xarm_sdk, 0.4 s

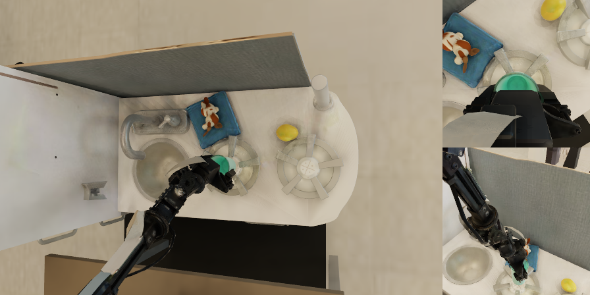R 322 -28 83, 27 -18 -95, -56 -83 0, 46. Camera 353 -246 732, 2 31 -95, 2 -95 -31
arm.set_servo_cartesian([321.7, -28.5, 82.8, -179.7, -18.9, -33.9])
arm.set_gripper_position(705)

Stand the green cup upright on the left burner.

arm.set_servo_cartesian([316.2, -24.9, 73.8, -180.3, -18.7, -33.8])
arm.set_gripper_position(40)
